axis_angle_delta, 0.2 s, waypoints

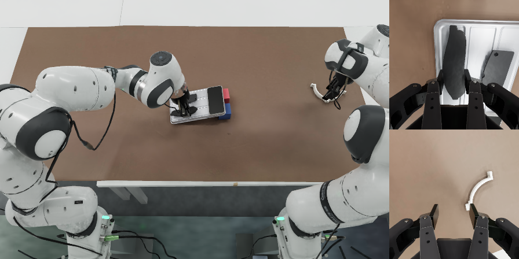R 480 -550 99, 0 13 -99, 87 -48 -6, 54. L 424 22 48, -1 -20 -98, 99 11 -3, 36. Camera -154 -19 1092, 43 1 -90, 0 -100 -1

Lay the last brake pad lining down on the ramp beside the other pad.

right position: 1.7 -3.6 -3.9; rotation: -0.49 -0.03 0.87 14.8; gripper: 5.4
left position: 0.6 -1.0 0.2; rotation: -0.24 -0.69 -0.69 2.1; gripper: 0.0
